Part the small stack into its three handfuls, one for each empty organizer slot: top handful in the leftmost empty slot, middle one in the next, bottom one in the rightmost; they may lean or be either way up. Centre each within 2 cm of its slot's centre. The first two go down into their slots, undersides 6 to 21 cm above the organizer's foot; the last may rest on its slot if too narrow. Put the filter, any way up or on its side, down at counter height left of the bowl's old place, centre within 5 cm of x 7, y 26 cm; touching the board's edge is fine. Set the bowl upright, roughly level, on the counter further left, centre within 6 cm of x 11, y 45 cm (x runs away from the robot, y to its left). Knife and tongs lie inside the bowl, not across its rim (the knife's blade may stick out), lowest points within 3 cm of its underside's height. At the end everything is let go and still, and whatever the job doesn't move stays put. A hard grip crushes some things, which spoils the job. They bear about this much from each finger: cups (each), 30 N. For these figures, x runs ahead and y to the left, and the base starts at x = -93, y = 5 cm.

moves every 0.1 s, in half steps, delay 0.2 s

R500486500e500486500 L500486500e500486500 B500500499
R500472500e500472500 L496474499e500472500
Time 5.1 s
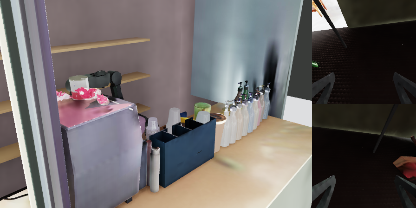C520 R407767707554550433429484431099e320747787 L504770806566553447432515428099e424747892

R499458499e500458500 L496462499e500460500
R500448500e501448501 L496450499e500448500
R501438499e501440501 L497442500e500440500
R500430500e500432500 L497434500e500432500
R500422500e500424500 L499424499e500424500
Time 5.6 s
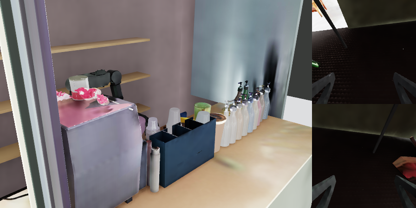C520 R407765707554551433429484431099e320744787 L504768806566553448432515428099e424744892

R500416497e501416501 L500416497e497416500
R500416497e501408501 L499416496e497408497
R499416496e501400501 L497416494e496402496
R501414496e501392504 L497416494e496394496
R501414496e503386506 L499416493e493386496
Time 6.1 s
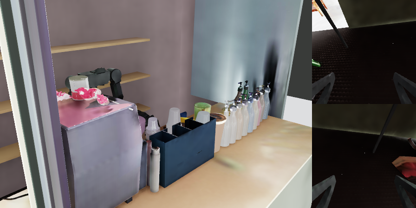C520 R407757708553552433429485432099e320740787 L504760807567554449432515428099e425740893

R504414496e504378507 L499416493e490378493
R503412494e506370508 L499414493e489372492
R504424496e509378511 L498424490e487378490
R504438496e509384514 L498438490e486384489
R503436497e510378515 L498438490e484378487
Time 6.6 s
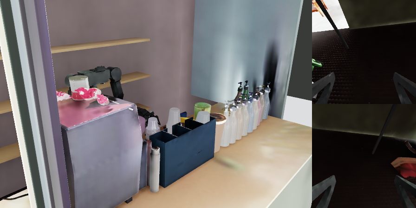C520 R407749708553551433429484432099e319736786 L504752807567554448432515428099e426736894

R503444497e510384515 L496446493e484384487
R503436497e510376515 L497438492e483376489
R501442496e510382515 L497444492e483382489
R503434497e510374515 L497434492e483374489
R501440496e510380515 L497440492e483380489
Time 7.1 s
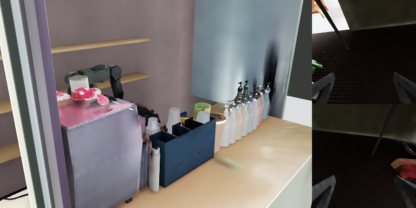C520 R407746708553551433429484432099e319733786 L504749807567554448432515428099e426733894

R504444496e510386515 L497446492e483386489
R501438496e510378515 L497438492e483378489
R501444496e510384515 L497448494e483384489
R501436496e510376515 L497438492e483376489
R501442496e510382515 L497444494e483382489
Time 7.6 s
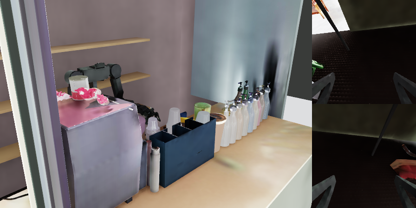C520 R407742708554551433429484432099e319729786 L504744807567553448432515428099e426729894

R501436496e510376515 L497438492e483376489
R501442496e510382515 L499444493e483382489
R501448496e510388515 L499450493e483388489
R501454496e510394515 L499456493e483394489
R500462497e510400515 L497462494e484400490
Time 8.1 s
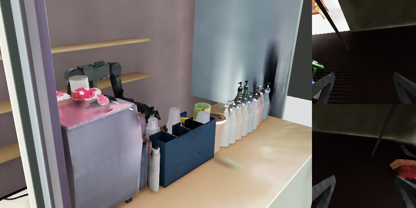C520 R407738707554550432429484432099e319725786 L504740807567553448432515428099e426725894

R499468499e509406514 L496470496e484406490
R499470499e507410513 L494474497e484412490
R500468500e509416514 L496472496e484418490
R501470501e509422514 L497472497e486422492
R501468501e507428513 L497470500e489428494
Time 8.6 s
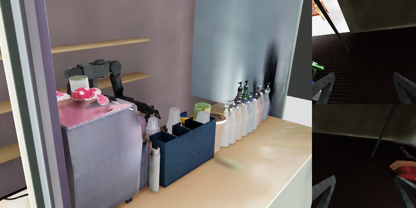C520 R407737707554550433429484431099e319721786 L504740806567553447432514428099e425721893

R500468500e506434511 L499468501e490432496
R499466499e503438508 L499468501e491438497
R500466500e504444507 L500470503e493444496
R501468501e503450506 L501468504e496450499
R500468500e501456504 L500468503e496456499
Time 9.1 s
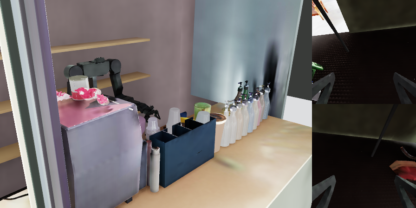C520 R407736707554550432429484431099e320718787 L504739805566553447431514429099e425718893

R497468500e500460503 L500468500e497460500
R499470499e500466503 L500472500e497466500
R500476500e500472503 L500478500e497472500
R501482501e500478503 L500482500e497478500
R501488501 L500488500
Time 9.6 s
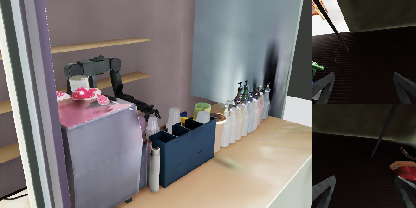C520 R407734707554551433429484431099e320714787 L504737805566553447432514428099e424715892

R501492501 L500492500
R501494501 L500492500
R501494501 L500492500
R501494501 L501492499
R501494501 L500494500
R501496501 L500494500
R501496501 L500494500
L500496500
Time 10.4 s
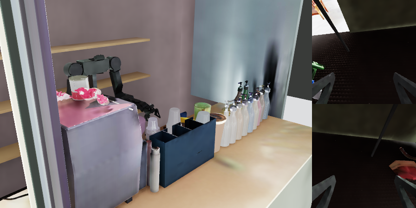C520 R407733707554551433429484431099e320713787 L504736806566554448432514428099e424713892

L499496499
hold
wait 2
R496478501500498500500 L494482492504506501500
R492458506501496499500 L490468482509512506500
R485416510500492494500 L487428462514522506500
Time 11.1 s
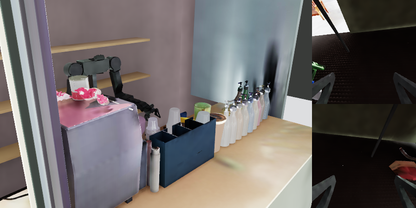C520 R407732707554551433429484431099e319713787 L503736805565555448431515429099e426713891

R472388506499490493500 L487400445518530507500
R465356502494490492500 L489360428518536504500
R465344505494490492500 L485354424520540505500
R468338510494488489500 L481354422521542507500
R469336509493488490500 L482360427526540508500
